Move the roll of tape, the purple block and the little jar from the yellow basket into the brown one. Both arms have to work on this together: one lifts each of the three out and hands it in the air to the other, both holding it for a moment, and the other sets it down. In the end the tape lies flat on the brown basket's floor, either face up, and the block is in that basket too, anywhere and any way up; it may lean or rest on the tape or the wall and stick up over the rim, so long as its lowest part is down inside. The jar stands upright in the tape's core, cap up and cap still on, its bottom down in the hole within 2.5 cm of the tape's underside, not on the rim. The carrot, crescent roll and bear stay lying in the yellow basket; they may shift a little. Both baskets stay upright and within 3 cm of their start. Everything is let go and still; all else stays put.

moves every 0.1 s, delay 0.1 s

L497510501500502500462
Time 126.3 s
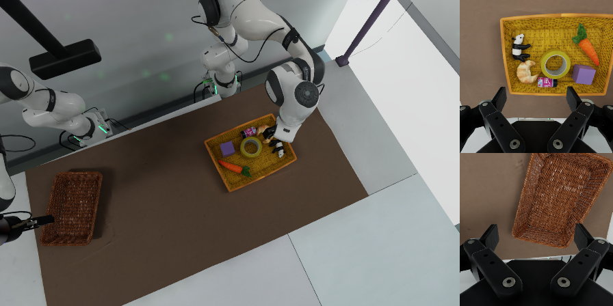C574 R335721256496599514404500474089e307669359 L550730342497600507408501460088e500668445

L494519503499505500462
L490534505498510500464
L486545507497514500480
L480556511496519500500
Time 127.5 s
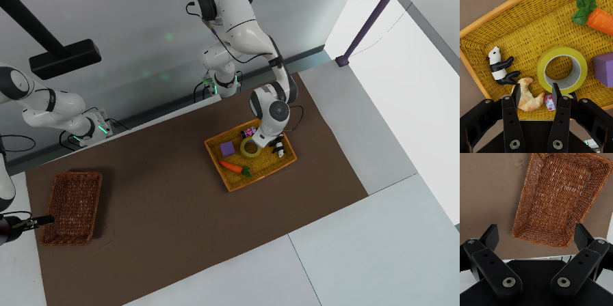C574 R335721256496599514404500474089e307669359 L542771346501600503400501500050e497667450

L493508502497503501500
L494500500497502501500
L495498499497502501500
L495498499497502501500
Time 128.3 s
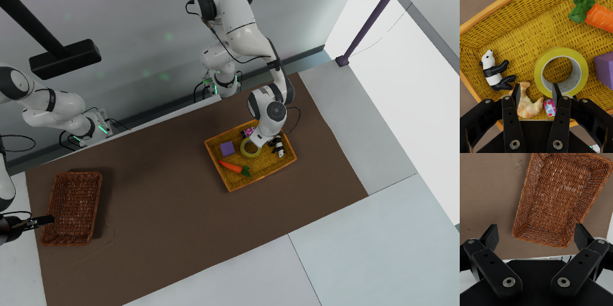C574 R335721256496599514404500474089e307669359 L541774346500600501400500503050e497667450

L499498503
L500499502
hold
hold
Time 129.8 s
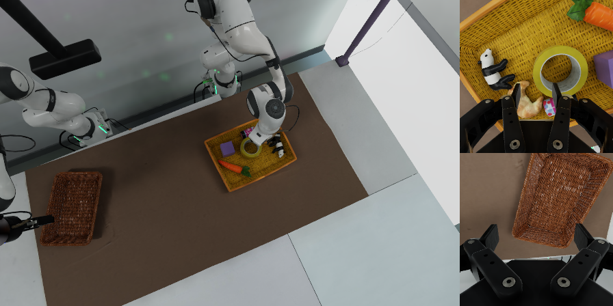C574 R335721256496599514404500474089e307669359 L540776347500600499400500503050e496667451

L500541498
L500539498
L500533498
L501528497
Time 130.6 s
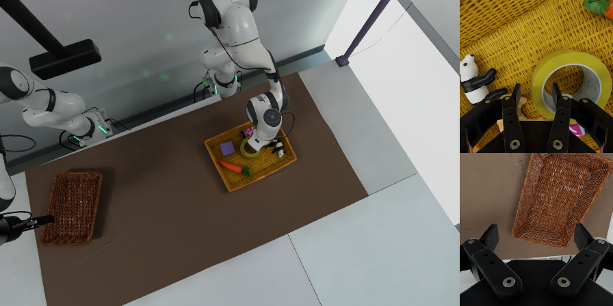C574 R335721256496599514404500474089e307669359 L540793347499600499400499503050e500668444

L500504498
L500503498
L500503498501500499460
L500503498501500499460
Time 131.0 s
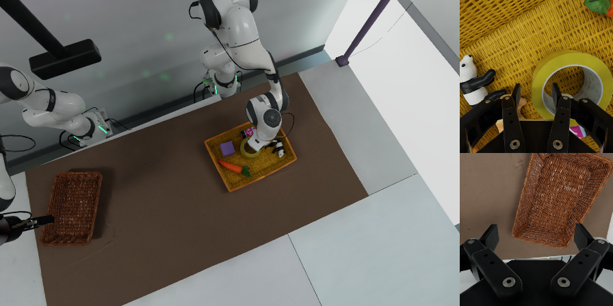C574 R335721256496599514404500474089e307669359 L540793347499600499400499503049e501668443

L501501498501500499460
L501499499501500499468
L502499499501499499479
L502499499501499499479
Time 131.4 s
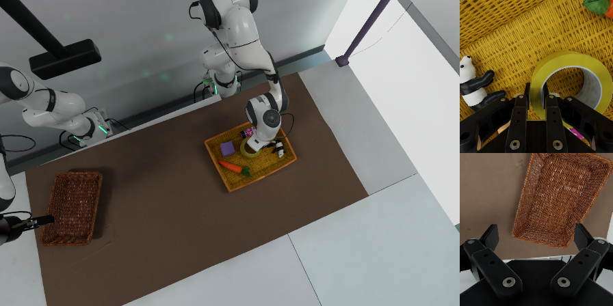C574 R335721256496599514404500474089e307669359 L540794347499600499400499503021e501668443

L502499499501499499479
L502499499
L502499499
L502499499
L502499499
L502499499
L502499499
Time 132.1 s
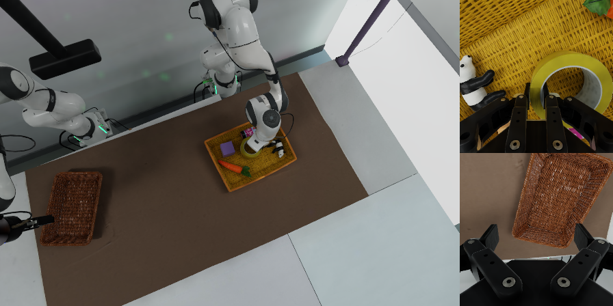C574 R335721256496599514404500474089e307669359 L540794347500600499400500502021e501668443

L502499500
L502499500
L502499500
L502499500
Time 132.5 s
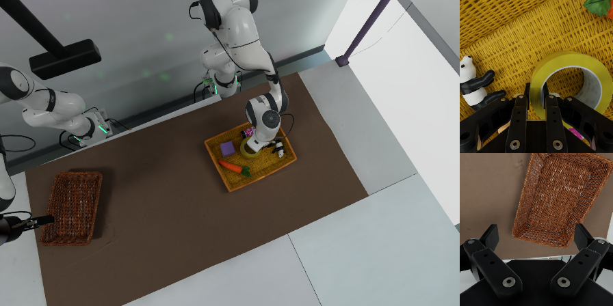C574 R335721256496599514404500474089e307669359 L540794347500600500400500502021e501668443

L502499500
R506502505501503498500 L501489501
R512503510503505496500 L501480501
R523506519505510492500 L501463501
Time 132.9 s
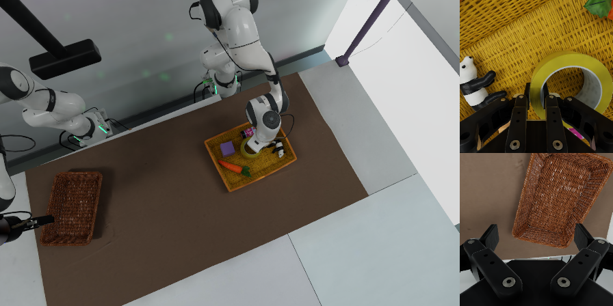C574 R335721256496599514403500474089e307669359 L540793346500600501400500502021e501668443

R532508527507515488500 L500448502
R539510535511519484500 L497428503498499502490
R543510541513523482500 L494415505496498505490
R545510546517526480500 L477409500490495514490
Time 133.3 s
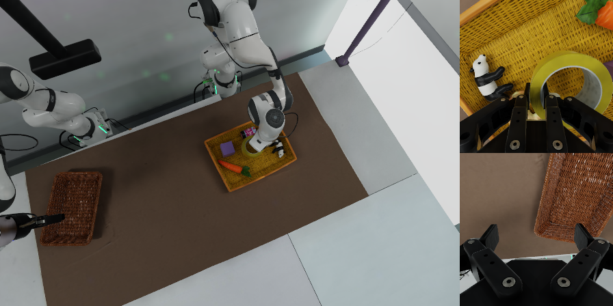C574 R345723261509597521402512488089e307669360 L541781345500600502400500502021e499668446

R545510549519529479500 L459409494485492523490
R545509549522530478500 L435428486482491530490
R544510548524531478500 L418446480481491534490
R544509547527530479462 L405466474481491538490
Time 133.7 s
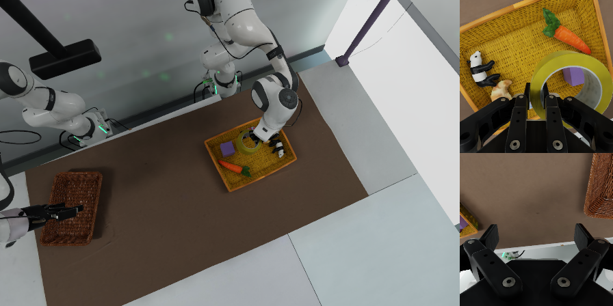C574 R360727272536587534407531518089e305668363 L531757342480598491403479492021e495667455

R544508546529529480462 L399479472481491540490
R545507545531527481463 L398486473482490542490
R546506543533525482478 L401487475482489543490
R547504543535523483494 L404486475483489543490
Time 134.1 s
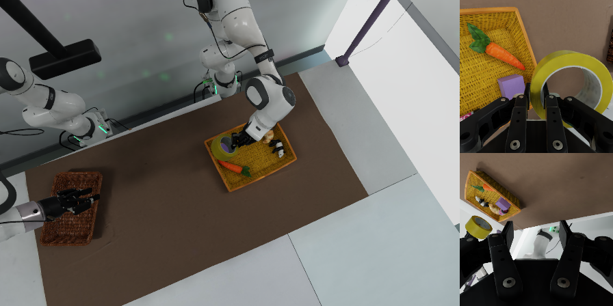C574 R375730284562565545423538552054e304667367 L501750333444579474421440488021e494667458

R548503542536521484500 L407486475484489543490
R551502542537518485500 L410487473485490542490
R553501543537516486500 L413489469487491541490
R554501541535512487500 L421492466489492536490
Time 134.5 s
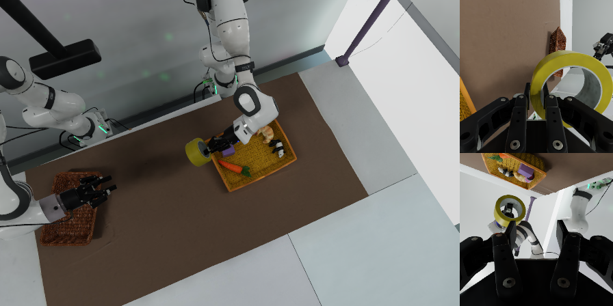C574 R388731293578538550439528574051e304667367 L475746327421548462452413491021e495667457

R553501538534509488500 L427494465490494533490
R550501532527507491500 L438494466492495528490
R546501527522505493500 L447494466492496524490
R540500520514504496500 L459493467494496516490
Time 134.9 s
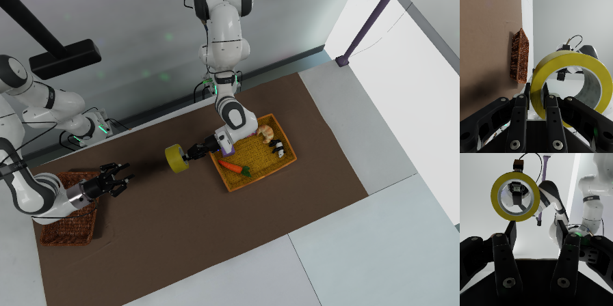C574 R406732307586507550449507586051e306667367 L447745318411512456489401496021e496668445

R535499516508503498500 L466492469495496509490
R523498508505503500500 L480491477496495505490
R514497503503503500500 L491490484496495503490
R507497498503503500500 L500492490496495501490
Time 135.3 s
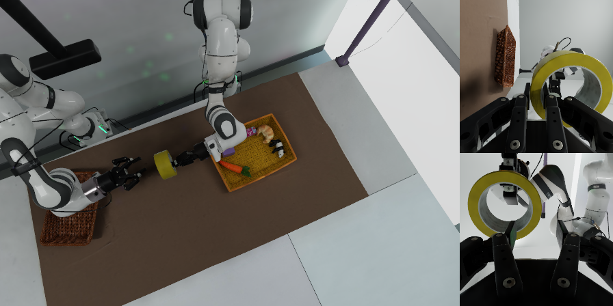C574 R415733312587501550450501587051e308668366 L436745312410502457499400497021e495670436

R504497497502503499500 L504494492496494500490
R504497497502503499500 L504494493497494500490
R504497497502503499500 L504495494497494500490
R503498498 L502495496497496500490
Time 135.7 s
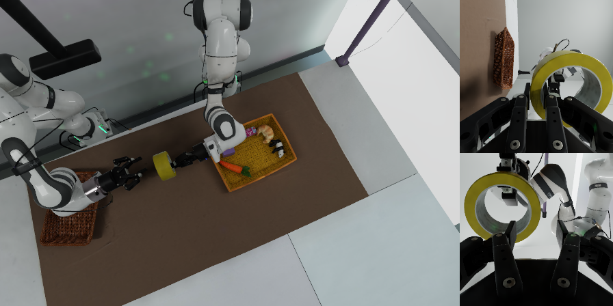C574 R415732312587501549451501587051e308668366 L436745310411501455500400498021e495670435

R502499500 L501496499498497500490
L501497501
L502498502
L502498503
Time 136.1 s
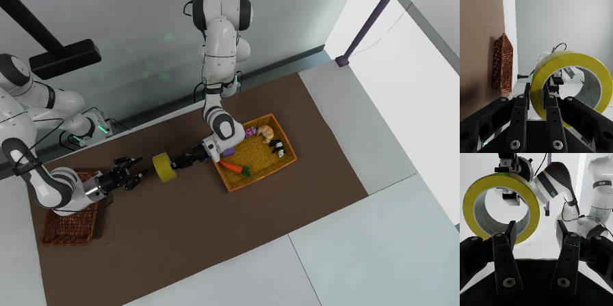C574 R416732311588500548452500588051e308668367 L436744309412500452500400500021e495670435

L501498504
L501498504
L500499504
L500500503
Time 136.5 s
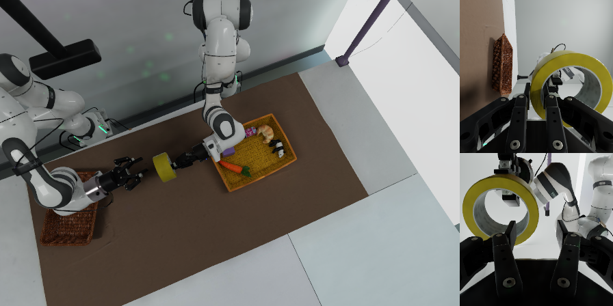C574 R416732311588500548452500588051e308668367 L436743309412500452500400500021e495670436

L500501502
hold
hold
hold
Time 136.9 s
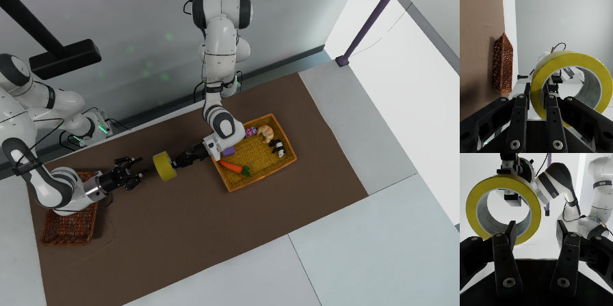C574 R416732311588500548452500588051e308668367 L436744310412500452499400500021e495670436

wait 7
R509501505
R518501509500502500500
R528500513
R533500518500502500500
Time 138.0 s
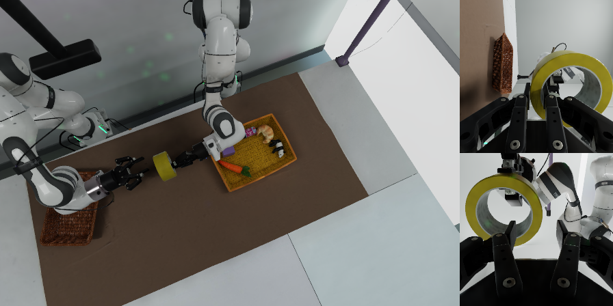C574 R419732312589500546454500589051e308667367 L436744310412500452500400500021e495670436

R532500518
R528500516
R521500512
R516499508
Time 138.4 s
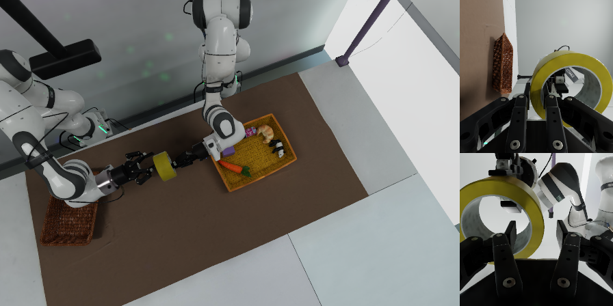C574 R428732317589500545455499589051e310667369 L436744310412500452500400500021e495670436

R511499504
R507498502
R505498500
R505498500
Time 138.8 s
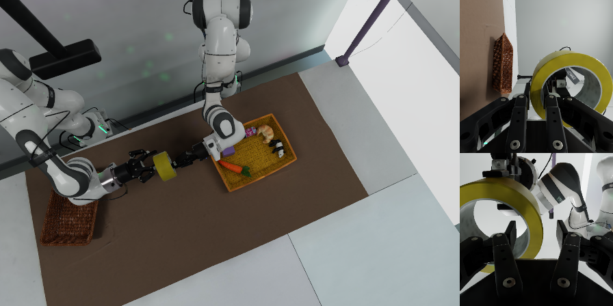C574 R430732319589500545455499589051e310667369 L436744310412500452500400500021e495670436

R505498500499500500460
R505498500499500500460
R504498500499500500460
R504498500500500499466
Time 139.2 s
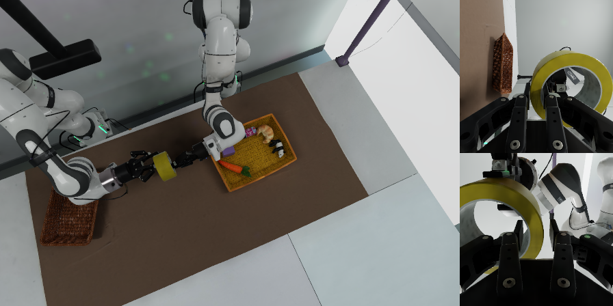C574 R431732319590500545455499590028e310667369 L436744310412500452500400500021e495670436

R502498501500499499480
R502498502500499499479
R502498502500499499480
R502498502
R502499502
R502499502
R502499502
R502499502
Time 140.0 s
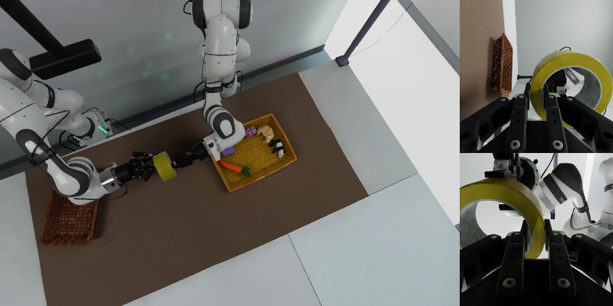C574 R431732318590500544456499590021e310667369 L436743310412500452500400500021e495670436

R502499502
R502499502
R502499502
R502499502
R502499502
R502499502
R502500502
R502500502
R502500502
R502500502 L499501500501500500528
R502500502 L500501500501500500528
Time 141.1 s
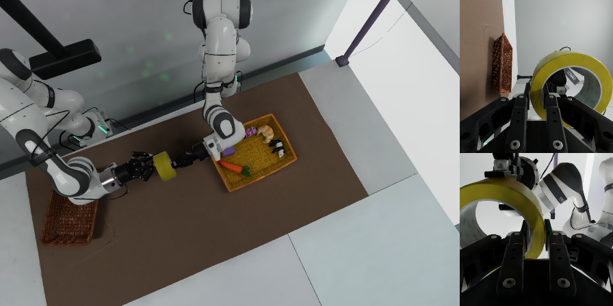C574 R431732318590500544456499590021e310667369 L436743310412500452500400500021e495670436

R502500502 L500501500501500500528
L500502500500500500518
R489501487 L505504504500500499505
R480502479 L510504507
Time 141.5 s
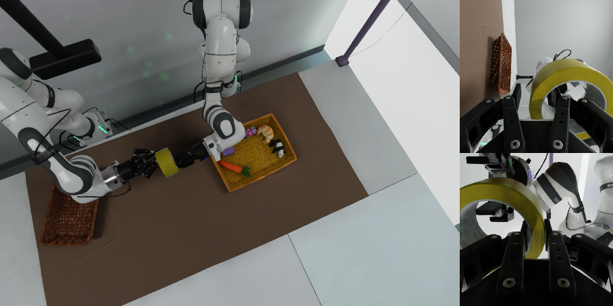C574 R433732322588500547453500588021e310667369 L436742309412500452501400500048e495670436

R466502474500502501490 L518504512
R455503471 L526504518
R440506469498500509490 L534504526501501497500
R430508468496499516490 L539503534502502493500
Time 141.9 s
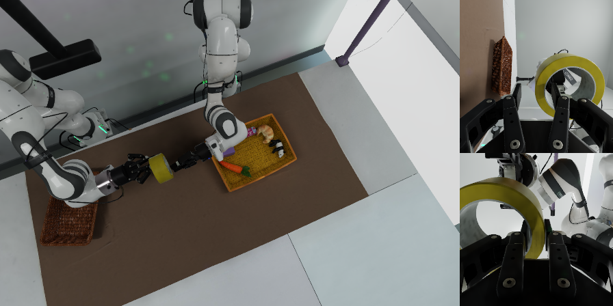C574 R428730316590499544456500590021e310667369 L439743309413500450501400499048e495670436

R419507465495500525490 L544501541505503486500
R413502464494501531490 L547498546507503479500
R409499464493503535490 L550497549510502473540
R407499466493504537490 L551498550511502469540
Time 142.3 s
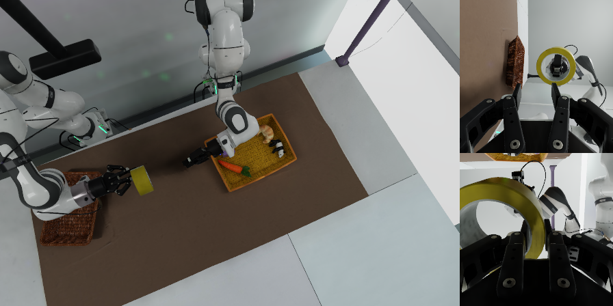C574 R405735303587520545456494589021e305667370 L454745314413514453488401494049e497668443

R406503466492506539490 L550500550512502467539
R406507466491507540490 L549503549513502467525
R406511466490509541490 L547508548513502466513
R405512465490510541490 L546511546513502466500
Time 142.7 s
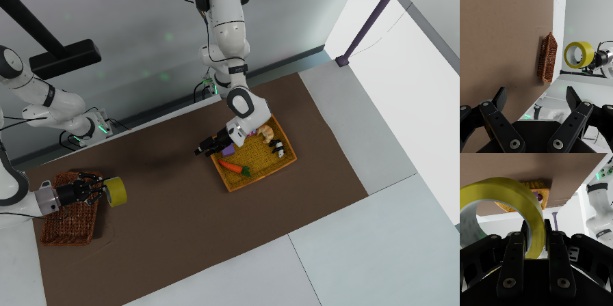C574 R379736293575554539463486592021e300666377 L469744324421546459457411483088e494667458

R405513464488512541490 L545513544513502466500
R404513462487513541490 L546514543514503466500
R404514461485514539490 L546518541514503466500
R405514462484514538490 L546521538514504467500
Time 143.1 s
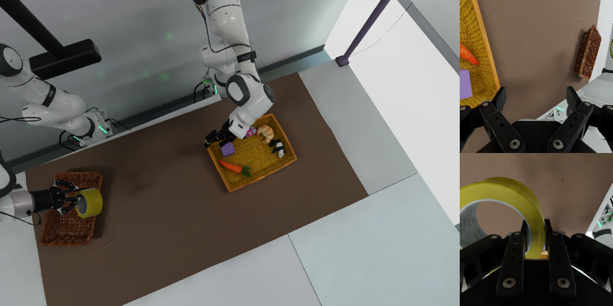C574 R353741283550582528476482595021e300666380 L482748334441574469430433475088e491667467

R409524465484514536490 L541528535514504469500
R413532468484513534490 L537533533514504471500
R427544475485512530490 L530538529514504473500
R438554482486511527490 L526541525513504475500
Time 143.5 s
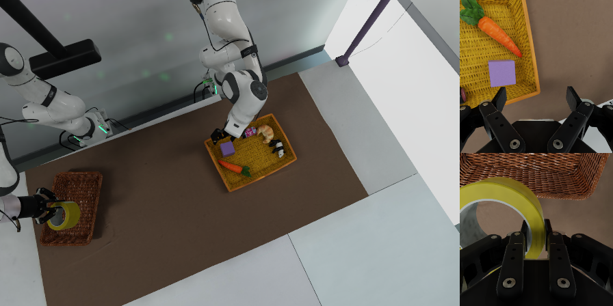C574 R332747274525596514490488599021e300666382 L492754341462590479414457471088e487667468

R454557490489508521490 L521544520512503478500
R464555495491506516490 L518545516510503480500
R473547497493504511490 L516541512508502485500
R477540496495503508490 L514537511506502489500
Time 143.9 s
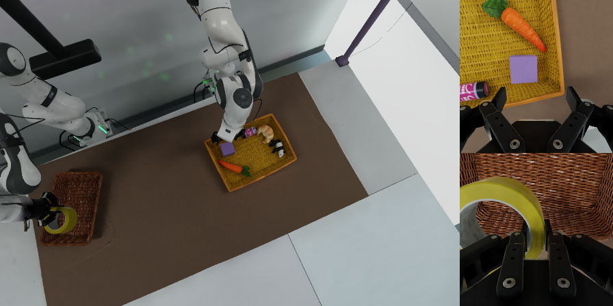C574 R320765270506600504500496600021e302666381 L496765345483598491406481470088e485667465

R480525496496502507490 L514526510504501493500
R482512495496502506490 L514517510503501494500
R483503494496502506490 L514511510502501495500
R483499494495502506490 L513507510502501495500
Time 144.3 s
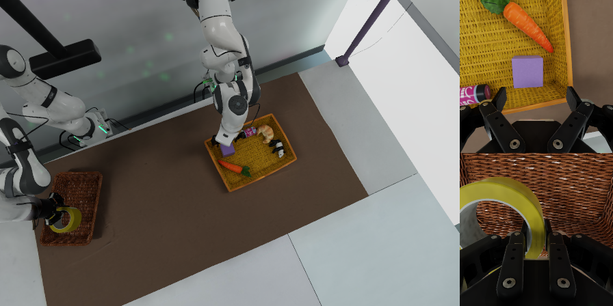C574 R318773270505600504501496600021e302666380 L496771345486599494406485471088e486667462

R484498494495502506490 L512507510502501495500
R484499495496502506490 L512507510502501495500
R486499497497501505490 L510506509501501496500
R491499500498501503490 L506504506
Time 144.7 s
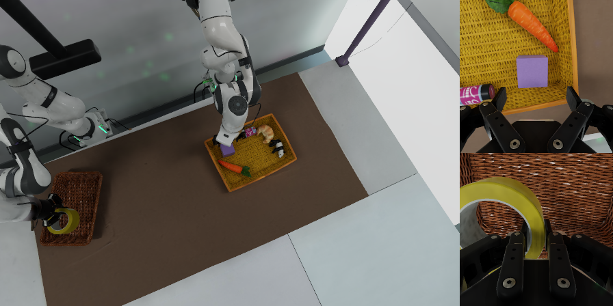C574 R316773269502600502502498600021e302666379 L498772346489599495405488471088e486667462

R495499501 L503501504
R498498502 L501499503
R499498503 L500497502
R500497503 L500497502
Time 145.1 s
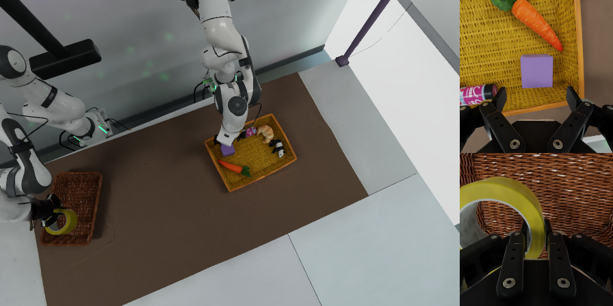C574 R314774268500600501503499600021e302666380 L499773347490599496405490471088e486667462

R500497502 L500497502
R500498502 L500498502
hold
hold
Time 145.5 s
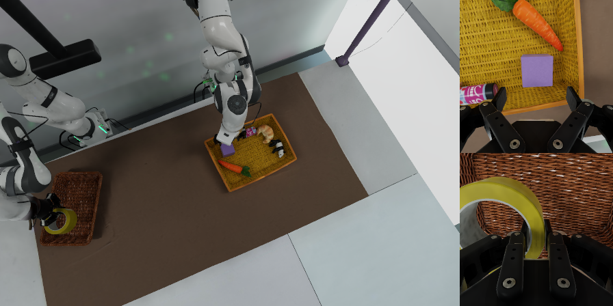C574 R314773269500600500503500600021e302666381 L499773347491599495405490472088e485667463

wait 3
R500510499 L498509498502500498500
R500520499 L496518497503501496500
R499533499 L495529495504502494500
R499542499 L494538493505502492500
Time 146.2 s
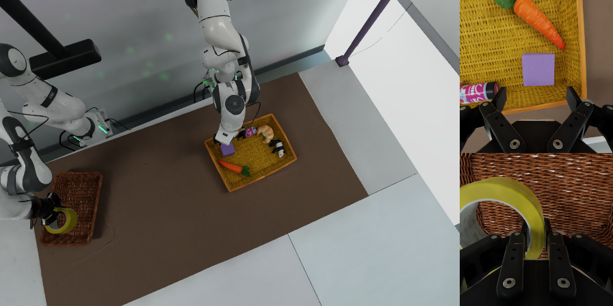C574 R314775269500600500503500600021e302666381 L499774348494600496404493472088e485667462

R500546497 L496542492504501495500
R500546495 L497542491503500498500
R501541494 L499538491
R501536493 L501533492
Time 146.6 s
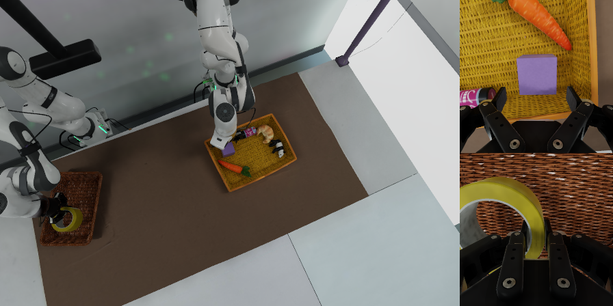C574 R313786271500600499503501600021e303666378 L498784348501600499404500474088e486667457

R502529493 L500526493
R502523493 L499521494
R502516494 L499514494
R502511494 L499510495
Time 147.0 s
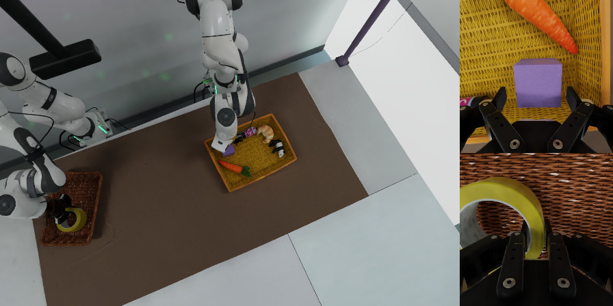C574 R313793270500600500503500600021e303666373 L498791348500600499404500474088e488667452

R501509494 L499507495
R501508494 L499506495
R501508495 L499506495501500500460
R501508495 L499506495501500500460
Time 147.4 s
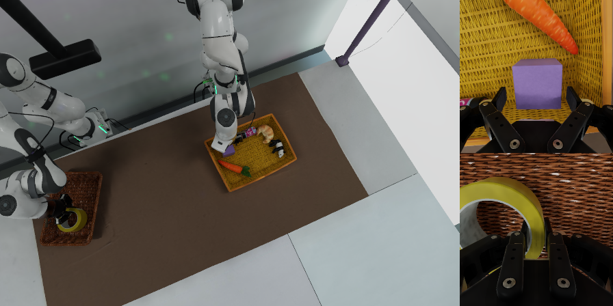C574 R313793270500600500503500600021e303666372 L498791348500600499403500474088e488667452

R501507495501500500524 L499504495501500501460
R501505495501500500524 L499501495501500501460
R501502495500500500524 L500499495501500501460
R501500497500500500515 L500499495500500501460
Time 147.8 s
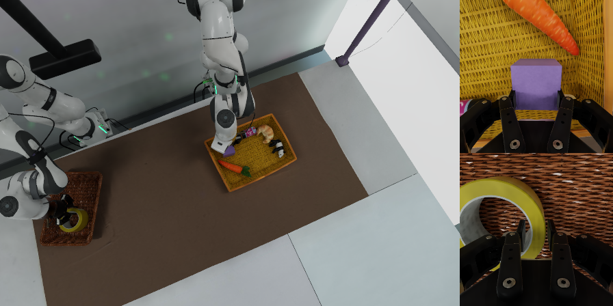C574 R313795269500600500503500600035e303667370 L498792348501600500404501474056e489667451

L499499496501500501460
L499499496
L499499496
L499499496
L499499497
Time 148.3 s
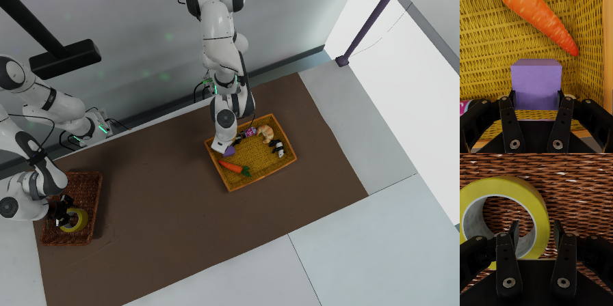C574 R314795269500600500503500600045e303667369 L498792347501600500404500474056e489667451

hold
hold
hold
hold
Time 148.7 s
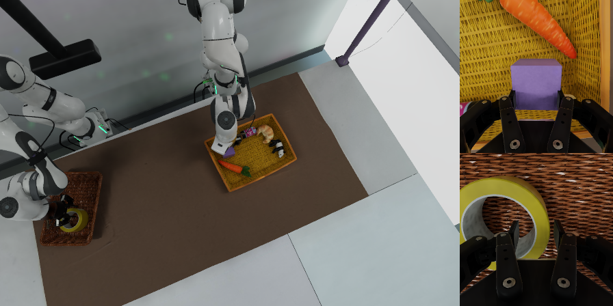C574 R314795269500600500503500600045e303667369 L497792346500600500404500474056e489667449

hold
hold
hold
R500491501 L501492501
R500482501 L501485501
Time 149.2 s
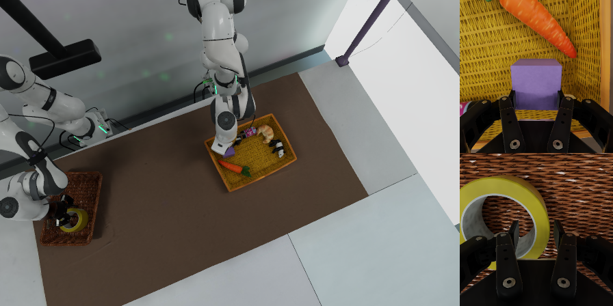C574 R314795269500600500503500600045e303667370 L497792346500600501404500474056e490667449

R500466501 L501473501
R500451501 L501463501
R501432503501499496500 L500450502
R503420506503497493500 L499441503
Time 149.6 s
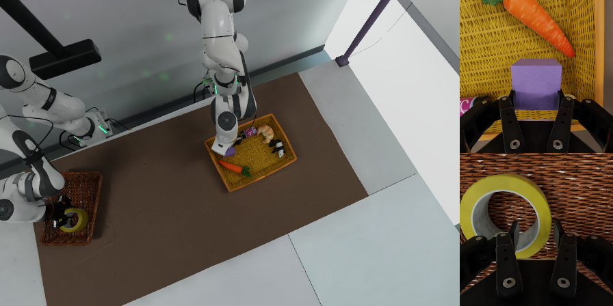C574 R314791268500600501503499600045e303667370 L498789346499600503404500473056e489667450

R515411510506494485500 L495430501493499506490
R529408513509492477500 L490424500490499513490
R551418516512490469500 L478423494485498524490
R566428517513488465500 L469425490481497530490
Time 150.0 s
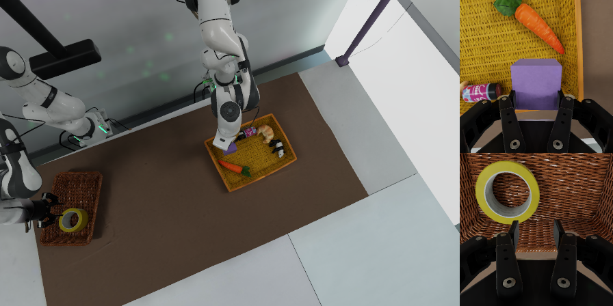C574 R318765270510599509499491600045e302666379 L498769344494600499405494470056e486667459

R580446518513487462540 L458435483479497534490
R588459518512487461540 L452445478479497536490
R592468516512487459540 L446456474479497537490
R592472515512487458531 L444464471480497537490
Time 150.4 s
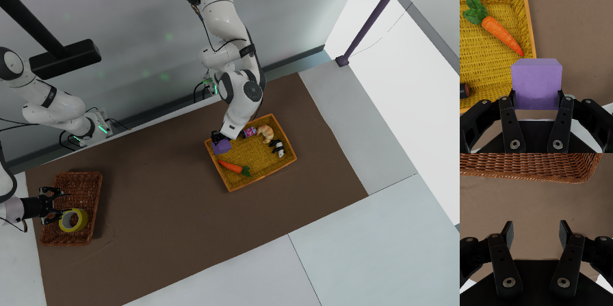C574 R337749276538590521486483597058e301666378 L491751340467593483412463469056e486667467

R591472515511488457519 L444470469480497537490
R590471515510489456507 L446475467480496536490
R589471517509491456500 L447480465481496536490
R588471520508493456500 L448484464482495536490
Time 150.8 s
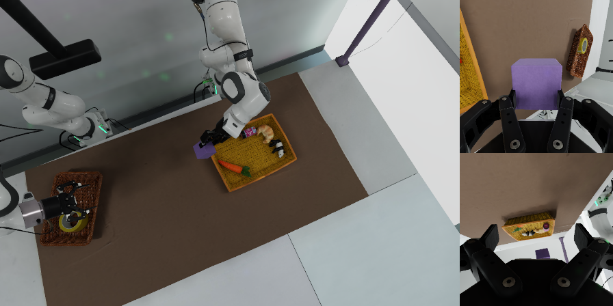C574 R369742283569561539466480592089e303667369 L471739331432565466439424477056e490667467

R586473523506495458500 L449487464483496535490
R584477527506497459500 L450489463484495534490
R578481530505499463500 L452491465485496531490
R572483530504500467500 L454491467486496529490
